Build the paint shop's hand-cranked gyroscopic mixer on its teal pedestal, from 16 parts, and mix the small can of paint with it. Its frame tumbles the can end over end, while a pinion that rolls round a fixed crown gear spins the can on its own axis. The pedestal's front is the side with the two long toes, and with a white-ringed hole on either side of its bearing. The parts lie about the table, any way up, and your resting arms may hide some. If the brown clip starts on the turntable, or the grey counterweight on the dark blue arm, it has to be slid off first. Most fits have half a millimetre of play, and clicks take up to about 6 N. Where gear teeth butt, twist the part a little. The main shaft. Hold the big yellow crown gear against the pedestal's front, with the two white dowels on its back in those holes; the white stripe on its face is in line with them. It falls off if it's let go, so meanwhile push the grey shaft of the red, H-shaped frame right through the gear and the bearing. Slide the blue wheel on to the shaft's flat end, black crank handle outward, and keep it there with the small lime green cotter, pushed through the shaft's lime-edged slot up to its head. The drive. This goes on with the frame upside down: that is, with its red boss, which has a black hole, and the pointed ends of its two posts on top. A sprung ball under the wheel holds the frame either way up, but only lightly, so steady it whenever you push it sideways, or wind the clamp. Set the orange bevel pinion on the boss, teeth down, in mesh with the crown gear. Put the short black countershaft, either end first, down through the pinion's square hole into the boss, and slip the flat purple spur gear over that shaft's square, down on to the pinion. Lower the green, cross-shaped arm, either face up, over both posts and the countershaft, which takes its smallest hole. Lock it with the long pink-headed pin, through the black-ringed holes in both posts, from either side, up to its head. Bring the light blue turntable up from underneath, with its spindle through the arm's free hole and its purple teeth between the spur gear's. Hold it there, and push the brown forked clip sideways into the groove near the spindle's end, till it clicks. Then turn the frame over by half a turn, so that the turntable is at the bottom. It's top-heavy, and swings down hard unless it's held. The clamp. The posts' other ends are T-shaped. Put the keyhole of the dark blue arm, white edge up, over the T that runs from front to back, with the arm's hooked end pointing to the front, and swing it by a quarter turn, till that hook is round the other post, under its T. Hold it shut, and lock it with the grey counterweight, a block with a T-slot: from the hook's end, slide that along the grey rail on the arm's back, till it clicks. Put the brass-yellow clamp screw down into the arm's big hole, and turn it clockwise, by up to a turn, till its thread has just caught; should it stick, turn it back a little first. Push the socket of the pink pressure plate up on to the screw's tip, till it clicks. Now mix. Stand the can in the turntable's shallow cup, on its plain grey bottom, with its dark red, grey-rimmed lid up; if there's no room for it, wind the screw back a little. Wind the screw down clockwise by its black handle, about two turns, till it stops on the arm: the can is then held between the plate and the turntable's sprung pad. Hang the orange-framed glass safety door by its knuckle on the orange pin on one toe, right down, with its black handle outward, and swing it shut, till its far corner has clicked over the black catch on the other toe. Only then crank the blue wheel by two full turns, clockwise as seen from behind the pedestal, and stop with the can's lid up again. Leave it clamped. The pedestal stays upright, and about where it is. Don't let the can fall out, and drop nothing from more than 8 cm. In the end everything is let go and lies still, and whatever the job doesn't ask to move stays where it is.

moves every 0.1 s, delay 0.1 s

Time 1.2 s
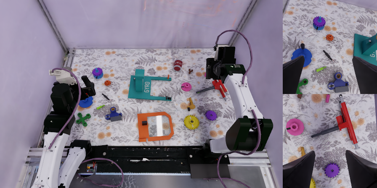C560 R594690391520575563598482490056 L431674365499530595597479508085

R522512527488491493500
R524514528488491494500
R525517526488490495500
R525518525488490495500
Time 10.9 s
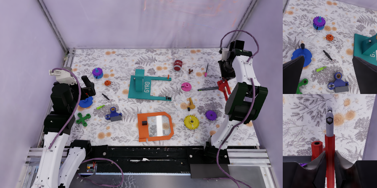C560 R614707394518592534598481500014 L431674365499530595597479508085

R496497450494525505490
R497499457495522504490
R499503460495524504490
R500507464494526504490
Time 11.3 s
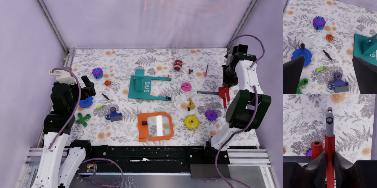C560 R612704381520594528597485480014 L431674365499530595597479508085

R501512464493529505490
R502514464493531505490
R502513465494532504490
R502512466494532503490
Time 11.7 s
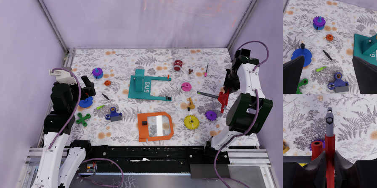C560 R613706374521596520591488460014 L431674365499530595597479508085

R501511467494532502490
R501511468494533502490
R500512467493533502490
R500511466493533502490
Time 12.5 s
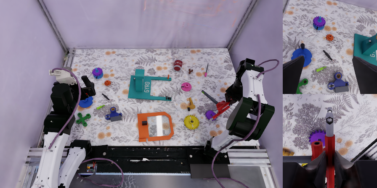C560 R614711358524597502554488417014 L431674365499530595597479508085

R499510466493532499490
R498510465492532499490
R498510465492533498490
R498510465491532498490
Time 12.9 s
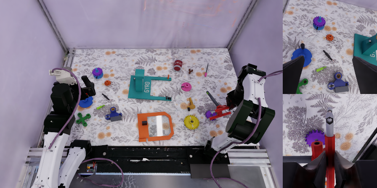C560 R614713351523597493529487405014 L431674365499530595597479508085

R498510465491532497490
R498509464491532497490
R497509464490532496490
R497508463490532496490
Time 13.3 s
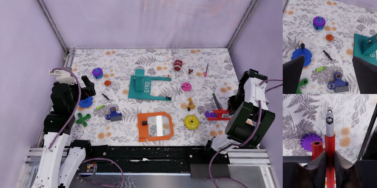C560 R615714345523596485505484401014 L431674365499530595597479508085

R497508463490532495490
R497508462490531495490
R496508462489531494490
R496507462489530494490
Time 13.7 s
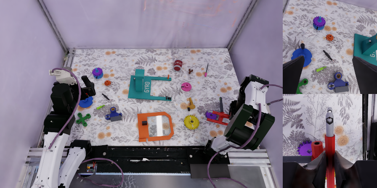C560 R614716337521595476473482405014 L431674365499530595597479508085

R496512467489525495490
R497516472490520496490
R497514478491513498490
R498514483492508499490
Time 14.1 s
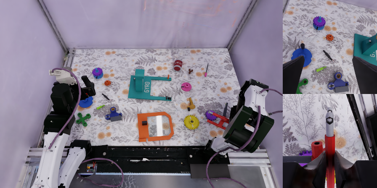C560 R613719331519593468455479413014 L431674365499530595597479508085

R500514488493505499490
R501515489494504499490
R500515489493503499490
R500513489493503500490
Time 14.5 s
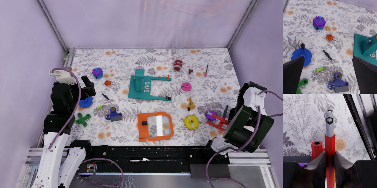C560 R613722331519593468452480414014 L431674365499530595597479508085

R500513489493502500490
R500514489493502500490
R499513488492502501490
R499512488492502501490
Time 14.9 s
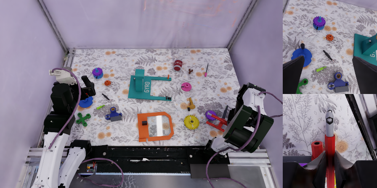C560 R613724331519593469452481414014 L431674365499530595597479508085

R499510489492502501490
R499509488492502501490
R499509487492502501490
R498508487492502501490
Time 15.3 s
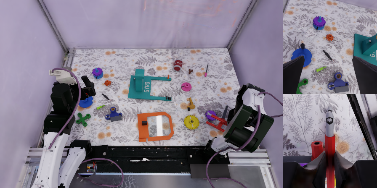C560 R614724332519593469452482414014 L431674365499530595597479508085

R498508487491502501490
R498507487491502501490
R498506488492502501490
R498503490494501501490
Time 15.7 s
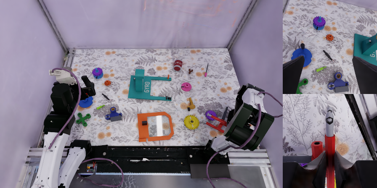C560 R614726330519592465451478416014 L431674365499530595597479508085

R497502492496500501490
R498502492496500501490
R498501492496500501490
R498501493496500501490
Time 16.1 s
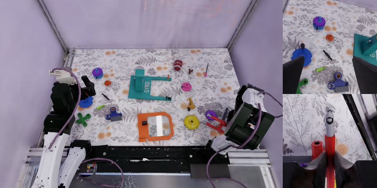C560 R614726330519592465450478416014 L431674365499530595597479508085

R498501493497500501490
R498501495
R498501498
R498501499
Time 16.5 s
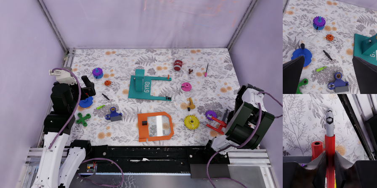C560 R614726329519591462450475417014 L431674365499530595597479508085

R498501499
R498501499
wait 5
R498501499
hold
R499501500
R500501501
hold
hold
hold
hold
R500501501500500500514
R500501501500500500514
R500501501500500500513
R501498505503500499500
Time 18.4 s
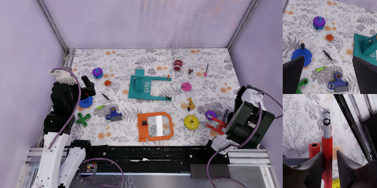C560 R613727327517589459451471418026 L431674365499530595597479508085

R503496508505500498500
R503496508505500498500
R503496508505500498500
R503492509504500498500
R504487509504500499500
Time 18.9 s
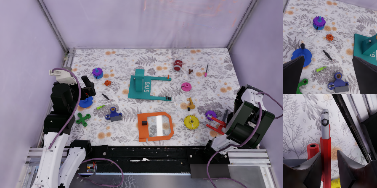C560 R613727327518590460451473417026 L431674365499530595597479508085

R505478511503500499500
R505469510
R503466507
R501466504
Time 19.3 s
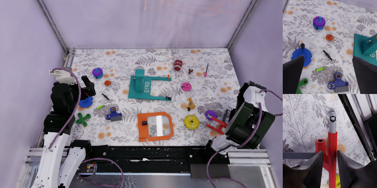C560 R616720331520591463450477416026 L431674365499530595597479508085

R498477499
R496487497498500503500
R495495496498500503500
R496497498
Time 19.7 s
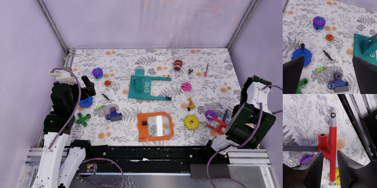C560 R616715331520590462450476417026 L431674365499530595597479508085

R498497500
R498497500
R499498501
R499499501
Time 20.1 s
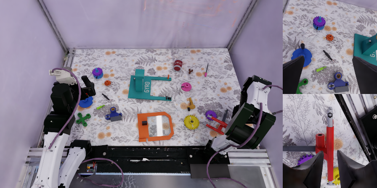C560 R616714331519590462450475417026 L431674365499530595597479508085

hold
hold
hold
hold
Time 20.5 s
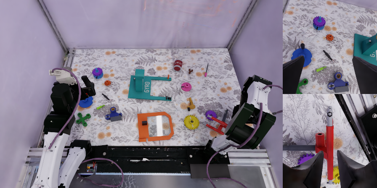C560 R615714331519591462450475417026 L431674365499530595597479508085

hold
R496500504500496502500
R493500507500492503500
R488500511500485506500
R484500514500479508500
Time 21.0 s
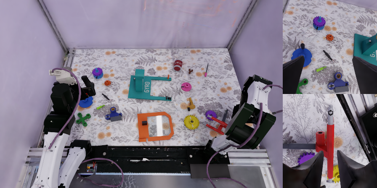C560 R615714332518591463453475415026 L431674365499530595597479508085

R480500515499475510500
R479501516499473510500
R479501515499472510500
R479501514499472510500
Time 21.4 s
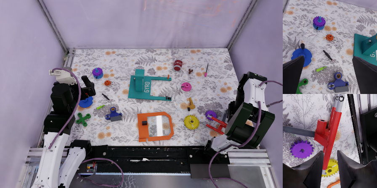C560 R609713336518593468477472407026 L431674365499530595597479508085

R480500514499472510500
R480501514499472510500
R479501514499472510529
R479501513499472510529
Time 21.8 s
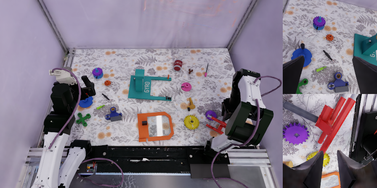C560 R603713340518594472505470405035 L431674365499530595597479508085

R479501513500472510521
R479501513500472509500
R479501513500471509500
R479501513500471509500
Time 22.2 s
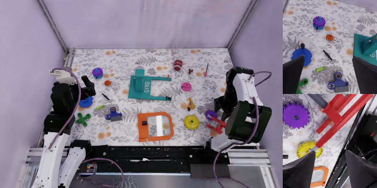C560 R598712342516596475532471410055 L431674365499530595597479508085

R479501513500471509500
R479501512500471509500
R478502512500471509500
R478502512500471509500
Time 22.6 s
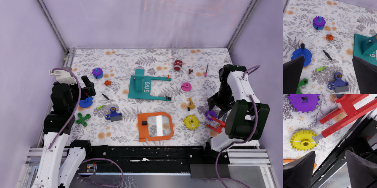C560 R592711345514597478557474422055 L431674365499530595597479508085

R478502512501472509500
R478502512501472509500
R477502512501472509500
R477502512501471509500
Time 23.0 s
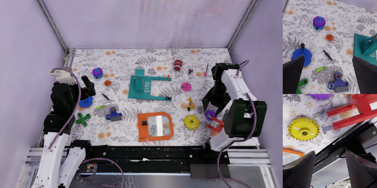C560 R586711347512597480577479440055 L431674365499530595597479508085

R477503511501471509500
R477504511501471509500
R477510511502471509500
R476516512502471509500
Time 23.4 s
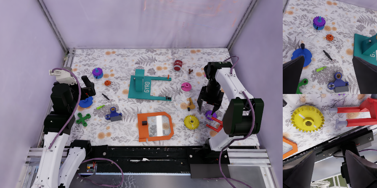C560 R580711348509598482592485463055 L431674365499530595597479508085

R476522511502472509500
R477526509502474508500
R481525506501479507500
R483524505501481506500
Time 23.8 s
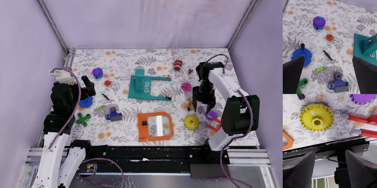C560 R574715350507599485599491487055 L431674365499530595597479508085

R485521505501484505500
R486521504501486505500
R487520502500487504500
R488519502500489504500
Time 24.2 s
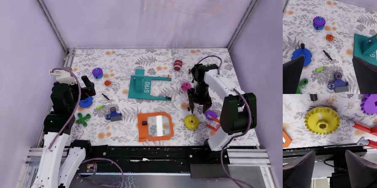C560 R572718351506599486600494499055 L431674365499530595597479508085

R490516501500491503500
R490515501500492503500
R490515500500491503500
R490515500500492503500
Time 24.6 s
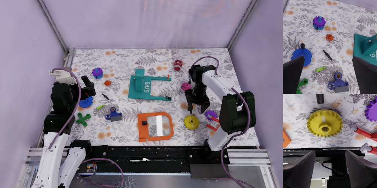C560 R570720351505599487600496507055 L431674365499530595597479508085

R491514499500493503500
R493513499500495503500
R494511499500497502500
R494510499499498502500
